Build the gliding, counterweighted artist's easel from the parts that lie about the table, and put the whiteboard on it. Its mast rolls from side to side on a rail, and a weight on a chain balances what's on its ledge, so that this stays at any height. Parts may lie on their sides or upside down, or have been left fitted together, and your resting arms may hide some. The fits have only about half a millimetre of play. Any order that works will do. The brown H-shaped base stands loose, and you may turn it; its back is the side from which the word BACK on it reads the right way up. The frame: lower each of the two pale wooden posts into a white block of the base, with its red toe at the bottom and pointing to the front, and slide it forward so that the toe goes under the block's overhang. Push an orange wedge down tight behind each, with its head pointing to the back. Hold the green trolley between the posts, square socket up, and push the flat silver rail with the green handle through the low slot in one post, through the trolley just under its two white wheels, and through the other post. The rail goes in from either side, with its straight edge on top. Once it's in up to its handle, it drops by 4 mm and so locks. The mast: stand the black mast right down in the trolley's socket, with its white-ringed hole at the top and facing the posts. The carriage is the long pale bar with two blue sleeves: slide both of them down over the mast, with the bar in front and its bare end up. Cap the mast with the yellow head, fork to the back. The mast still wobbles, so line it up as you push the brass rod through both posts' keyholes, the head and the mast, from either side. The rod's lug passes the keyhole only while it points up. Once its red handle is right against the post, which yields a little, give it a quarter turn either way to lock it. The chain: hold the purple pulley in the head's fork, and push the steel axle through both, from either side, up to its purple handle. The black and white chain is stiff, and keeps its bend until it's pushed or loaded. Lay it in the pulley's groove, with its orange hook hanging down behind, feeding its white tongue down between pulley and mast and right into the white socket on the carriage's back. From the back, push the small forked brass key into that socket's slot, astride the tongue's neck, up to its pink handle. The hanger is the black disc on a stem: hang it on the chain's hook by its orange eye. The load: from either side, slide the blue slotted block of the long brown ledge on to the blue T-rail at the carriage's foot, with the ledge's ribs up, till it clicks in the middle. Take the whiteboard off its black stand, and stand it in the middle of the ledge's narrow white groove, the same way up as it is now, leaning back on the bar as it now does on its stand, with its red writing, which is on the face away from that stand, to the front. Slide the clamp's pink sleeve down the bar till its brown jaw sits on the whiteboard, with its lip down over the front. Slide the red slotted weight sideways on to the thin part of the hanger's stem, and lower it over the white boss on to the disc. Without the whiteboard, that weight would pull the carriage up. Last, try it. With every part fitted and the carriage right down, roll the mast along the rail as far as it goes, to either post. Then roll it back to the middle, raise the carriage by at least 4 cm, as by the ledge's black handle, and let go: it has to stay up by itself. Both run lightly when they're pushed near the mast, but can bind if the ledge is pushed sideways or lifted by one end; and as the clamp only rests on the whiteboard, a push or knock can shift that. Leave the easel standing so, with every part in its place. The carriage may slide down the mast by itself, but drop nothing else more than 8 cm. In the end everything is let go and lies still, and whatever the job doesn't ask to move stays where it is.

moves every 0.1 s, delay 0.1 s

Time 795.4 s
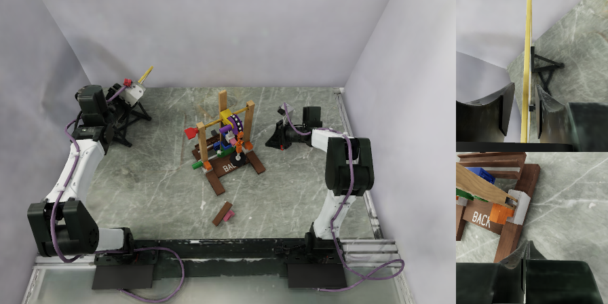C559 R538725398422552534559543569000 L420675410519538591571559461030

L495508504
L496507504
L496509503
L497509504
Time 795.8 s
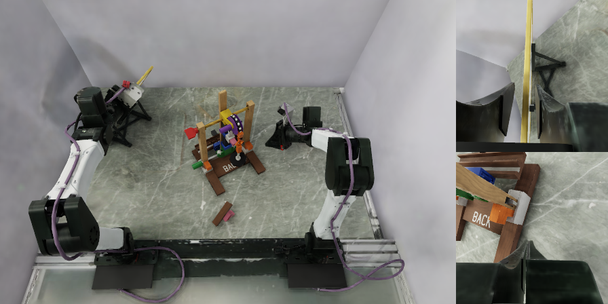C559 R538725398422552534559543569000 L418676411519537591571559461030

L496510504
L495510504
L497508503
L498505502
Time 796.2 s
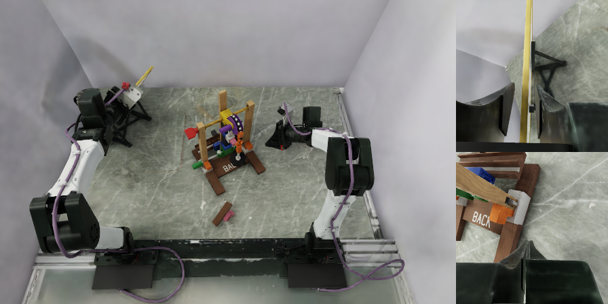C559 R538725398422552534559543569000 L417679411519537591571559461030

L500503502
L500503501
L500503501
L500504501
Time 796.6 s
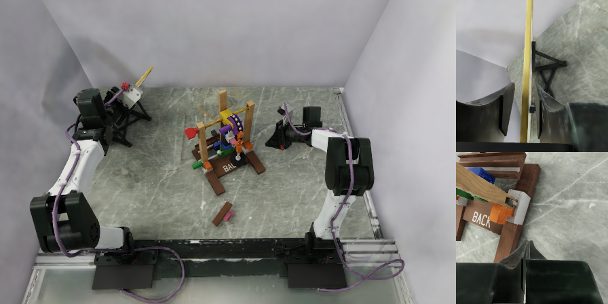C559 R538725398422552534559543569000 L417678412519537591571559461030

L500504501
L500504501
L500504501
L500504501
L500504501
L500504500
L500502500
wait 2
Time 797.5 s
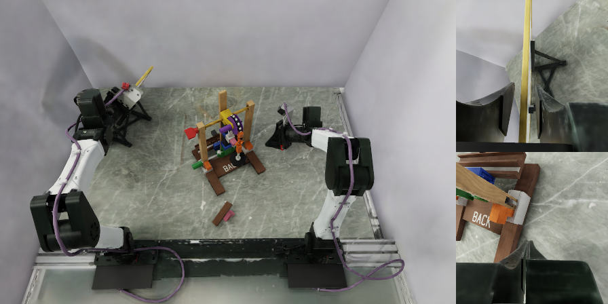C559 R538725398422552534559543569000 L417679412519537591571559461030

hold
L500501500500500500470
L500500500500500500470
L500500500500500500481
L500500500500500500495
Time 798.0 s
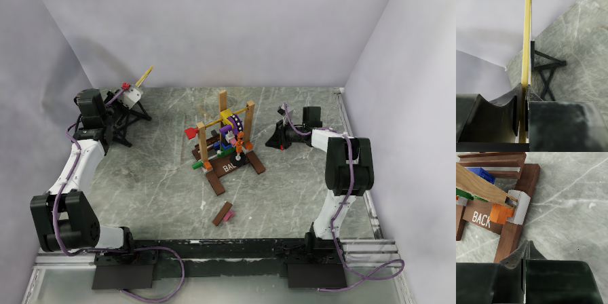C559 R538725398422552534559543569000 L417679412519537591571559461006

L500500500500500500494
L500500500500500500494
L499491502504500501494
L499481504507500502494
L498471506511501503494
L497460508514501504494
L495452509516501504494
L494443510518501504494
L492439511518501503494
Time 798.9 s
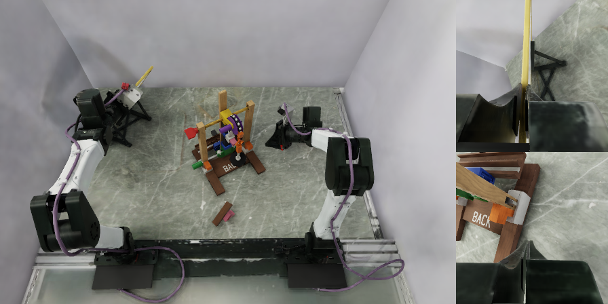C559 R538725398422552534559543569000 L417679412520537591571559460006

L490436512517501502494
L489434512515500501494
L488433512514500500494
L488434511513500499494
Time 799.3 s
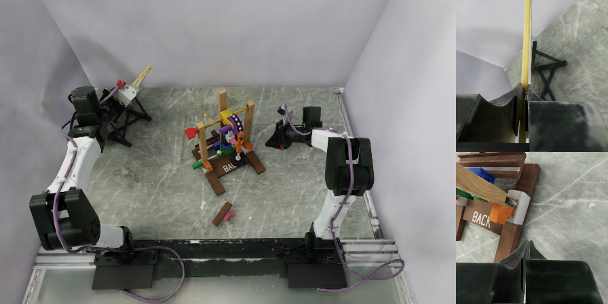C559 R538725398422552534559543569000 L414677413521539590572555459006

L489436510513501499494
L492440510512501499494
L494443509512502499494
L497445508513502501494
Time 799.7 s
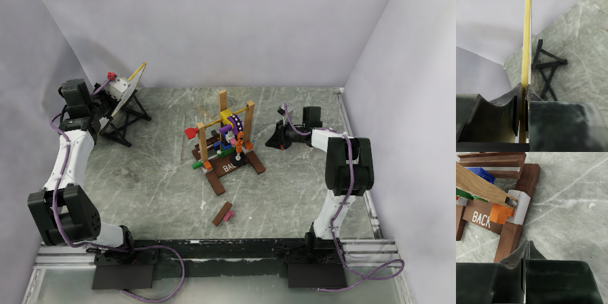C559 R538725398422552534559543569000 L411674413522542588575550457006

L499447508515502502494
L500447508516501503494
L501447508516501503494
L501447508516501503494
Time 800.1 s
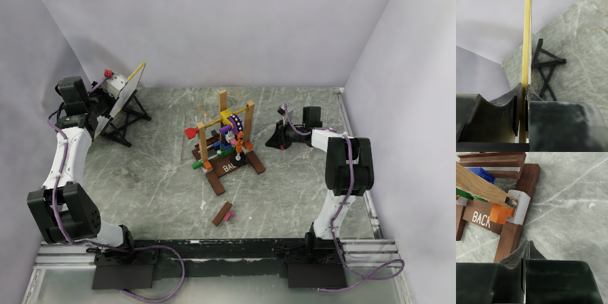C559 R538725398422552534559543569000 L410674413523542588576548457006

L500447508516501503494
L500447508516501503494
L500447508516501503494
L501447508516501503494
L501447508516502503494
L500450508516501504494
L500453507515501504494
L499455507515501504494
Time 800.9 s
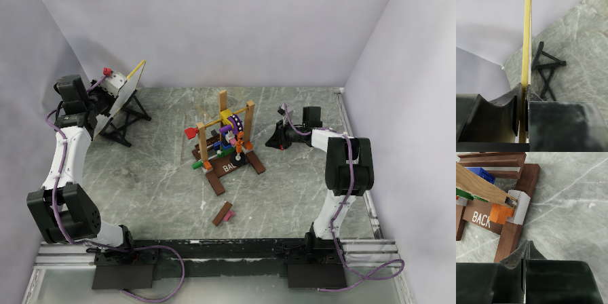C559 R538725398422552534559543569000 L410672414524541588576548457006

L499455507515501504494
L499455507515501504494
L499455507515501504494
L499455507515501504494
L499455507515500504494
L499455507515500504494
L499455507515500504494
L498455507515500504494
L497455507515500504494
L497456507514500504494
L498458506514500504494
L499460506514500504494
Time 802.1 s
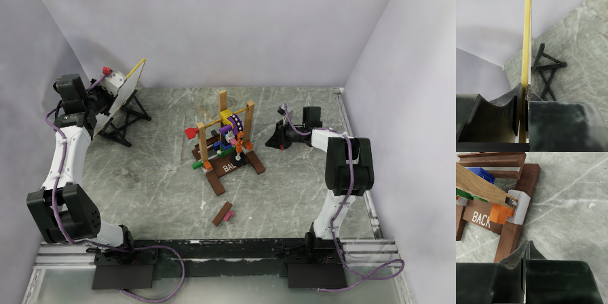C559 R538725398422552534559543569000 L411670414524540588576549457006

L499462506513500504494
L498463505513500504494
L498462505513500504494
L499451501514501504494
L502441498514501504494
L504426490514501503494
L507415483514502502494
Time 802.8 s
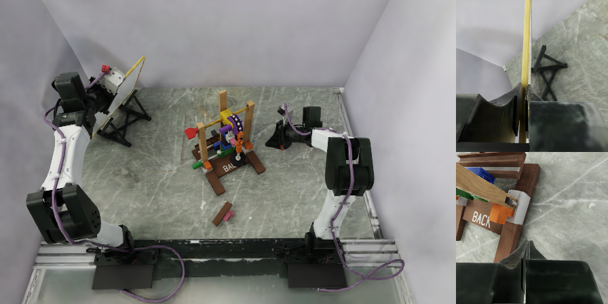C559 R538725398422552534559543569000 L411666414524539589576549458006

L506426484513501502494
L510427477512501501494
L513431472510501501494
L516432466508501500494
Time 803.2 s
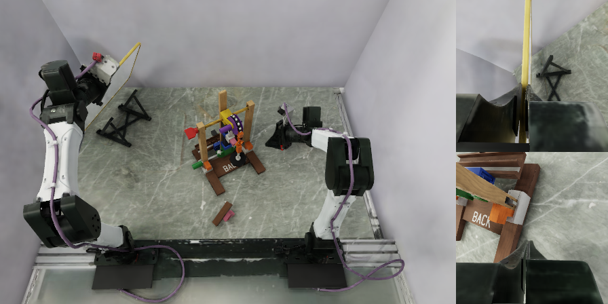C559 R538725398422552534559543569000 L412652410524536590576551460006

L520430461508501500494
L523432456508501500494
L523436454508500500494
L522443452505501497494
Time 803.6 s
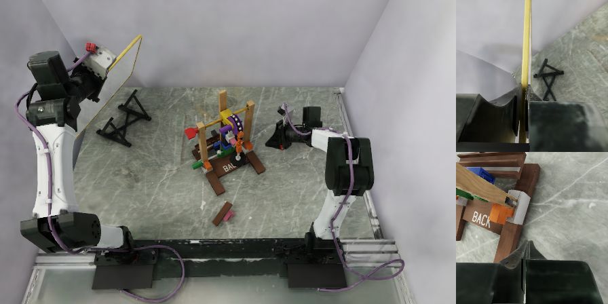C559 R538725398422552534559543569000 L419637400527534590576549458006

L520450451502502495494
L520461458498505491494
L522472465495508489494
L529488479493512486494
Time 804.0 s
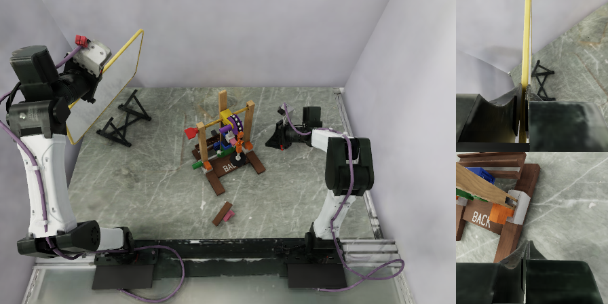C559 R538725398422552534559543569000 L424625388532534589578543455006

L532501493491514485494
L537514508490515486494
L541517516491515488494
L537508515496513491494
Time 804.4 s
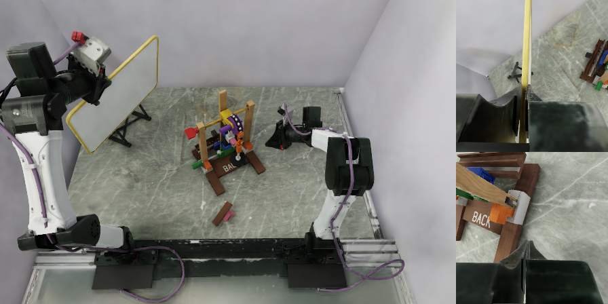C559 R538725398422552534559543569000 L432630388546540580577526442006

L538504516499513491494
L537504518500512491494
L533503520501510493494
L538506523501512493494
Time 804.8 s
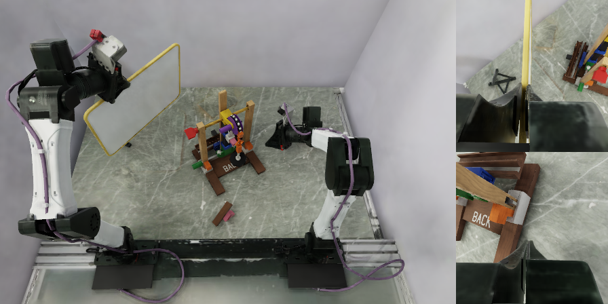C559 R538725398422552534559543569000 L442634391556541572572517433006

L540507524501512493494
L536504521502511493494
L540503520502512493494
L543502519502513493494
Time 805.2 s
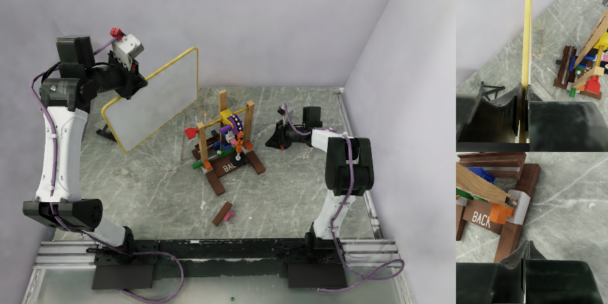C559 R538725398422552534559543569000 L451639397564542564567511426006

L539499516502512494494
L543498515502512494494
L545495513503512493494
L540487510505511493494
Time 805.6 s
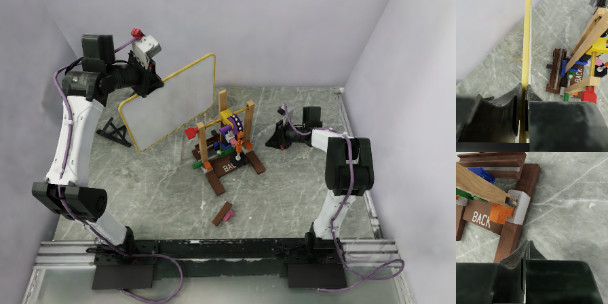C559 R538725398422552534559543569000 L462646402570544555560505420006

L544485508506511493494
L546484508505511493494
L542484506505509493494
L540486504504508493494
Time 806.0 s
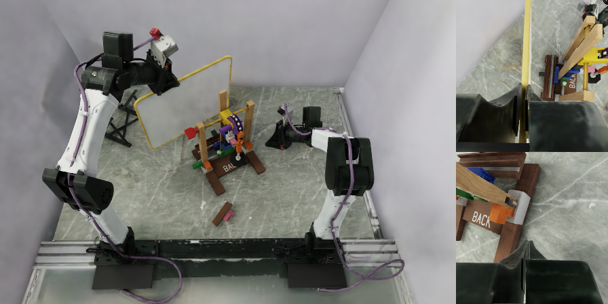C559 R538725398422552534559543569000 L473648405576543549552504415006

L535488502504506493494
L531486501504505494494
L529485502505505494494
L523484503505504494494
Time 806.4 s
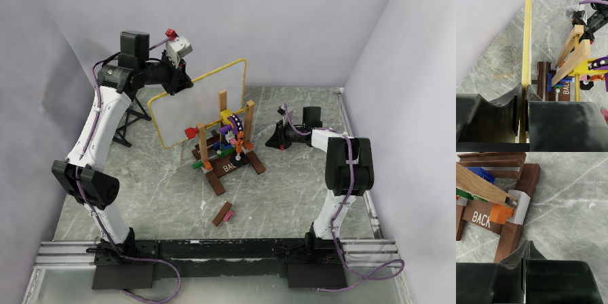C559 R538725398422552534559543569000 L482650405579542544548501412006

L519484503505503494494
L516482502505502495494
L517481501505502495494
L518482501505502495494
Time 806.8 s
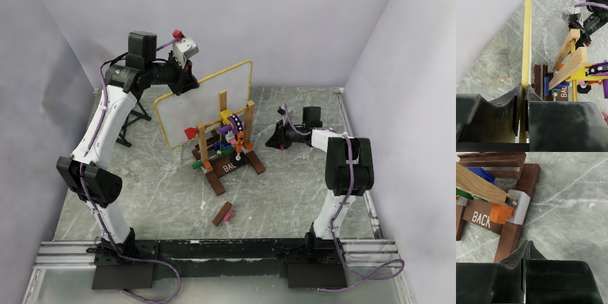C559 R538725398422552534559543569000 L485651406580542542546500411006

L517483501504502495494
L515484502504501495494
L512483502505501495494
L509482502505500496494
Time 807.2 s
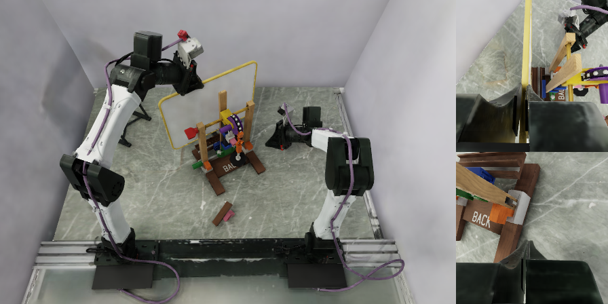C559 R538725398422552534559543569000 L488652405581542541545499411006

L508481501505500496494
L507482501505500496494
L507482501505500496494
L507482501505501496494
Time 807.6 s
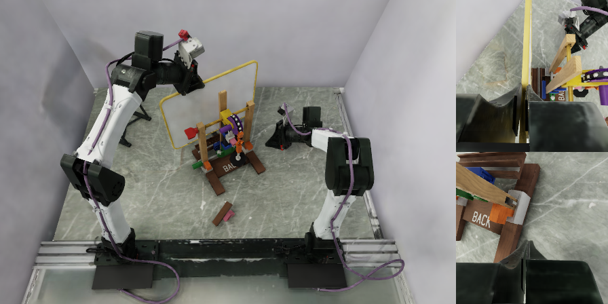C559 R538725398422552534559543569000 L488651406581542541546500411006

L507482501505501496494
L507482501505501496494
L507482500505501496494
L507482500505501496494
L506484500505501496494
L505485500504501496494
L505486500504500496494
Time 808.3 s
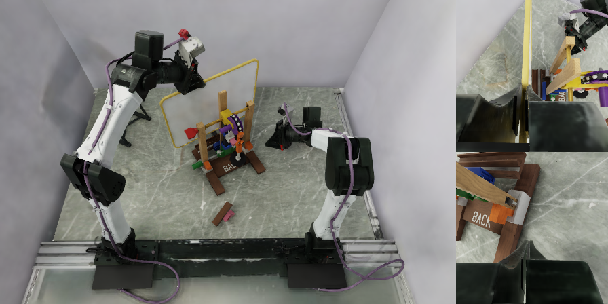C559 R538725398422552534559543569000 L489650406581541542545500411006

L505487499504501497494
L505487499504501497494
L504488499503501497494
L504488499503501497494
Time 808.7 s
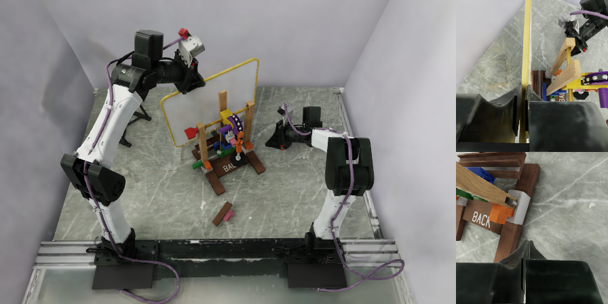C559 R538725398422552534559543569000 L489650406581540542546500411006

L504488499503501497494
L504488499503501497494
L504488499503501497494
L504488499503501497494
L504489499503501497494
L504490498503501498494
L503492497
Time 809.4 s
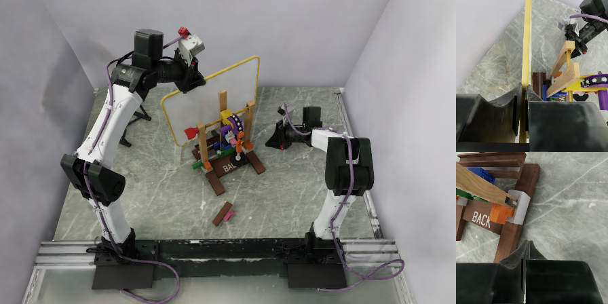C559 R538725398422552534559543569000 L489649407582538543546501411006

L502493497
L501494497
L500494498
L500494498
L502496495
L503498493501500501494
L505499489500500501494
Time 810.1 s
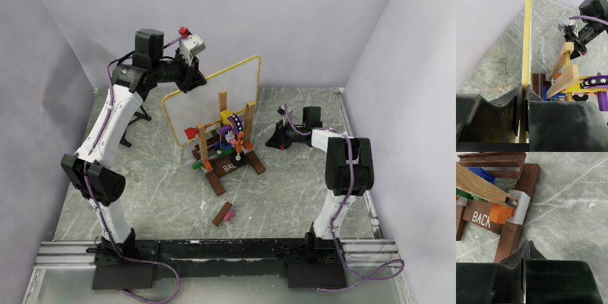C559 R538725398422552534559543569000 L490648406582538542545501411006

L504502486499500502494
L503503485498499503494
L500504484498498503494
L498505484498498503494
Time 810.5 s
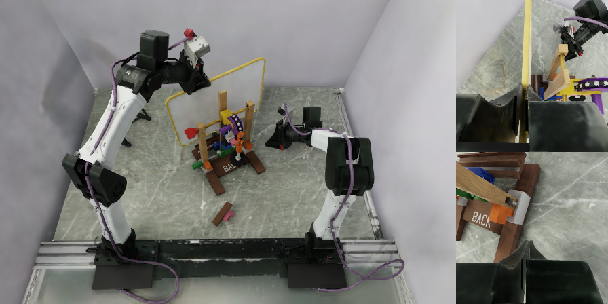C559 R538725398422552534559543569000 L494649404583539541544502410006

L496506483498498503494
L496503483499498502494
L496500484500498502494
L497499484
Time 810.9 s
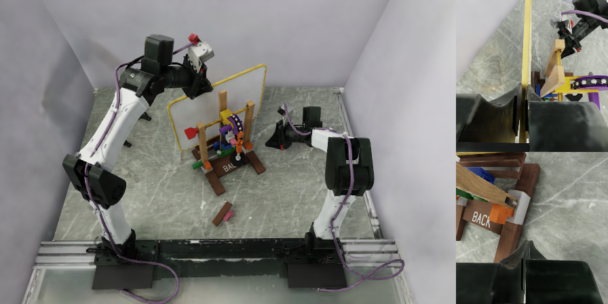C559 R538725398422552534559543569000 L495652402582542540544500410006

L497497485
L497499485
L497498487
L497496490502497500494
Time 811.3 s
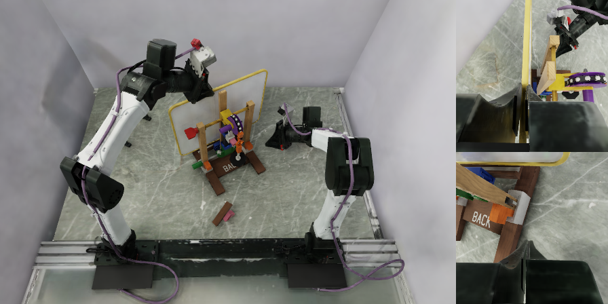C559 R538725398422552534559543569000 L496654399581543539544500410006

L496494492502497500494
L495493494502498500494
L494493494502498500494
L494494494
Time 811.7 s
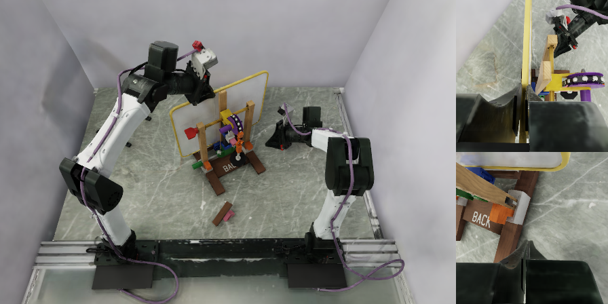C559 R538725398422552534559543569000 L497654398581543540544500410006

L494493494
L494494494
L494494494
L494494494
L494494494
L494494494
L494494495
L496495496
L498498499
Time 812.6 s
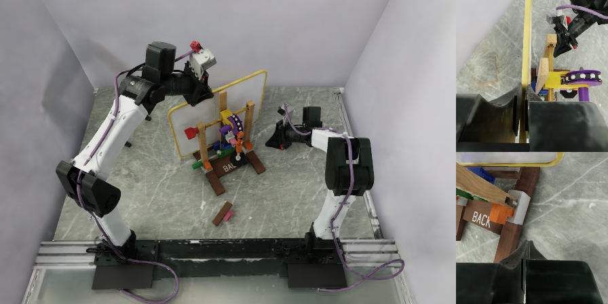C559 R538725398422552534559543569000 L495652396581542542545501411006

L499502501
L500505502
L500505502
L500505502
L500505502
L500505502
L500505502
L500505502
L500505501
L500504501
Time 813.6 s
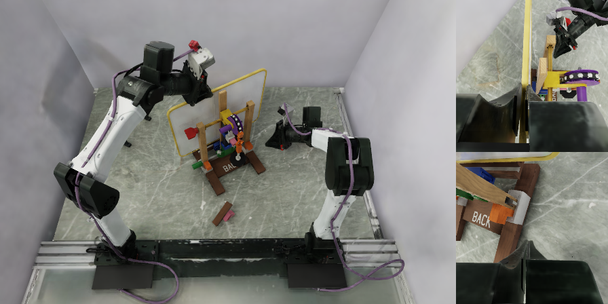C559 R538725398422552534559543569000 L495652396581542542545501411006

L500503501
L500501502
hold
L500503501
L500504501
L500506501
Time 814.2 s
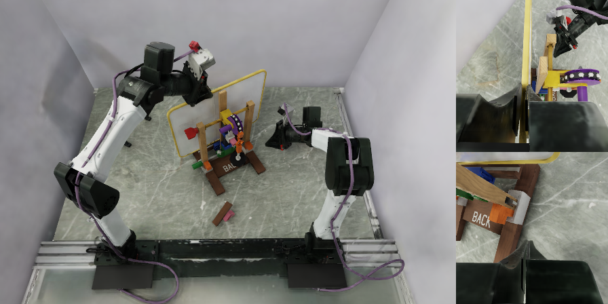C559 R538725398422552534559543569000 L495653397580542542546501411006

L499506500
L499503500
L499500499
L499497499
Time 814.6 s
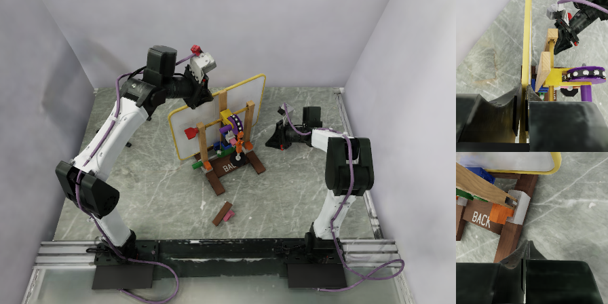C559 R538725398422552534559543569000 L495657397580544541546500411006

L499497498
L499498498
L500499498
L500500498502500500494
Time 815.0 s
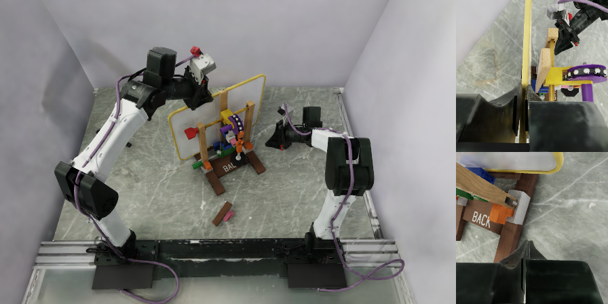C559 R538725398422552534559543569000 L495657397580543541546501411006

L500500497
L501500497
L501499496
L502498496
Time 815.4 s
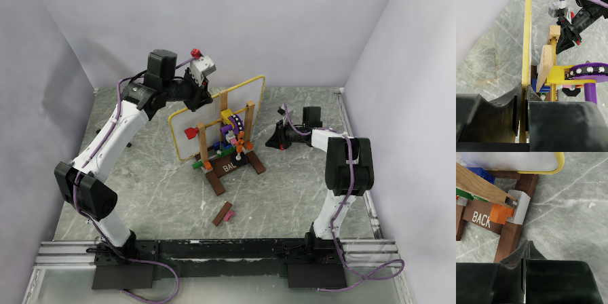C559 R538725398422552534559543569000 L495659397580543542546501411006

L502499496
L502500496
L502501497
L502501497
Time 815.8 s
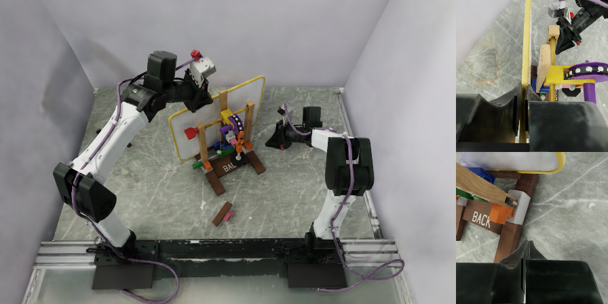C559 R538725398422552534559543569000 L495659396580543543546502411006

L502501498
L502501498
L502501498
L502501498
L502501498
L501501498
